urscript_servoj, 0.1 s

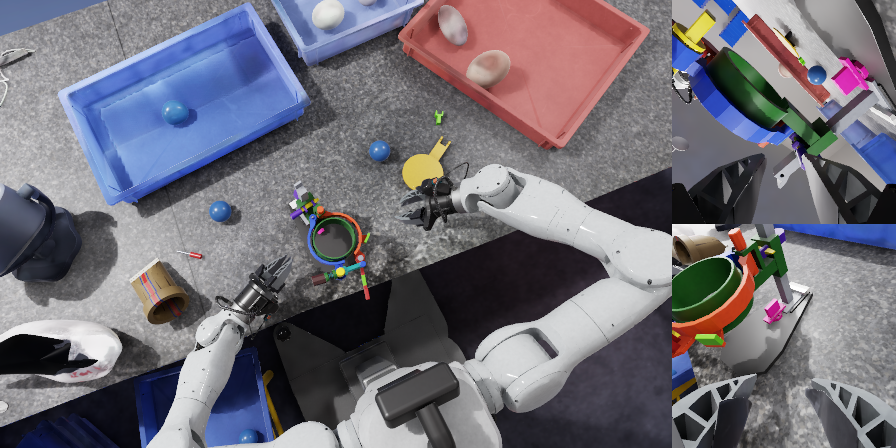R joints 57 -19 -82 -110 90 14 31, 400 -210 171, 32 68 -66, 73 -62 -28, 42. L joints 46 -24 -2 -89 74 9 51, 413 117 136, 44 -90 4, 64 28 -71, 27. Camera 191 77 1257, 22 -10 -97, -41 -91 0
servoj([0.9895, -0.3266, -1.4309, -1.9169, 1.5742, 0.2392, 0.5332]) # right
rq_move(119) # right
servoj([0.8054, -0.4219, -0.0419, -1.5501, 1.2990, 0.1618, 0.8920]) # left
rq_move(169) # left

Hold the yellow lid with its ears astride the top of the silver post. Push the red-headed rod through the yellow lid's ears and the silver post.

servoj([1.0197, -0.3051, -1.4509, -1.9319, 1.6307, 0.2984, 0.4487]) # right
rq_move(120) # right
servoj([0.8112, -0.4033, -0.0431, -1.6037, 1.2273, 0.1289, 0.8063]) # left
rq_move(171) # left
